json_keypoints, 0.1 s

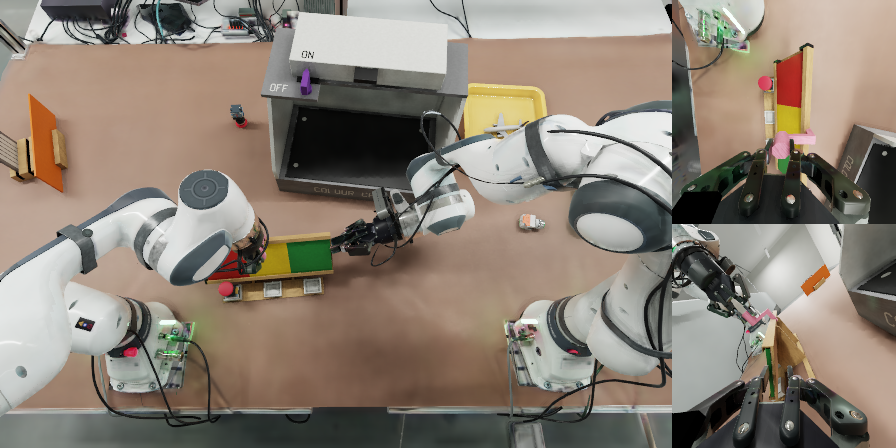R 199 27 105, -23 94 -27, 79 2 -61, 30. L 151 204 207, 0 -1 -100, 100 8 0, 26. Camera -88 16 1042, 35 1 -94, 0 -100 -1
{"right": {"points": [226.6, -85.3, 136.9, 179.1, 26.5, 120.1, 218.9, 27.5, 89.5]}, "left": {"points": [151.1, 205.0, 327.4, 173.8, 205.6, 207.3, 127.6, 201.6, 207.5]}}

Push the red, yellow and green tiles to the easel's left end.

{"right": {"points": [228.8, -78.9, 132.2, 181.8, 33.1, 115.3, 221.5, 33.6, 84.1]}, "left": {"points": [150.9, 202.8, 317.4, 160.1, 203.3, 197.4, 139.8, 201.6, 197.5]}}
